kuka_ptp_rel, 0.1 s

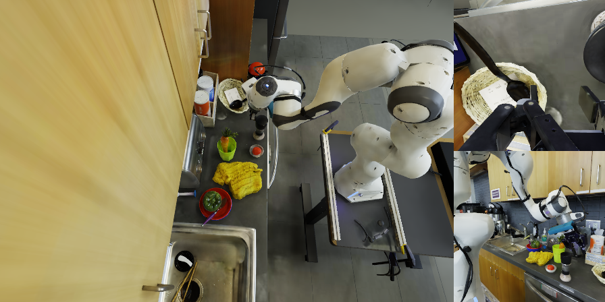R joints 55 6 -82 -140 -32 153 8, 456 -280 281, 5 -40 -92, 16 91 -38, 48. Camera 532 422 1226, 3 -45 -89, -100 -6 -1

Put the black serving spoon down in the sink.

PTP_REL {A1 -5.40, A2 1.89, A3 3.82, A4 2.05, A5 7.17, A6 -1.43, A7 -9.42}
